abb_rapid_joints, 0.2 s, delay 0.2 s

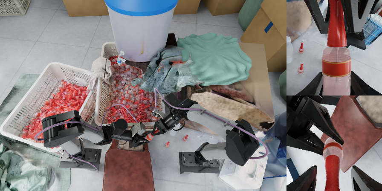R joints 41 78 49 -50 -44 8, 105 -77 492, -36 61 -71, 45 -55 -70, 41. L joints -66 90 17 49 24 -14, 81 -30 447, -4 -93 -37, -92 -12 38, 30. Camera -164 -1 1324, 50 0 -86, 3 -100 2
T_ROB_R: MoveAbsJ [41.5,77.9,48.5,-50.4,-43.9,8.3], vmax, fine, tool0;
T_ROB_R: g_MoveTo 41.4;
T_ROB_L: MoveAbsJ [-66.3,90.5,17.2,49.2,24.2,-14.0], vmax, fine, tool0;
T_ROB_L: g_MoveTo 29.6;

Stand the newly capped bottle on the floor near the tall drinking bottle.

T_ROB_R: MoveAbsJ [44.4,69.0,38.6,-34.9,-40.6,20.1], vmax, fine, tool0;
T_ROB_R: g_MoveTo 54.1;
T_ROB_L: MoveAbsJ [-66.4,90.2,17.1,47.6,24.8,-14.0], vmax, fine, tool0;
T_ROB_L: g_MoveTo 0.0;
